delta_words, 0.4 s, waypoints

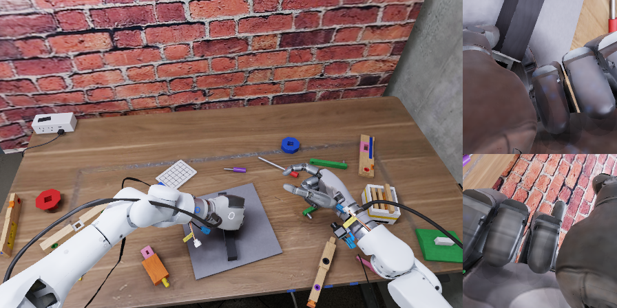R 138 649 463, -99 8 10, -11 -25 -96, 38, tips -60 -142 231, -56 -188 232, -26 -147 132, -5 -150 127, 11 -158 120. L -17 847 477, -10 71 69, 99 0 15, 25, tips -71 151 216, -71 184 216, -34 149 119, -14 153 120, 4 157 115. Camera 873, 0 76 65, 100 0 0

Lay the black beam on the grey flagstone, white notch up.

R tipaway 0 open 2t500500500i500500500 L right 1 down 1 away 1 tipaway 0 close 25t500500500i500500500
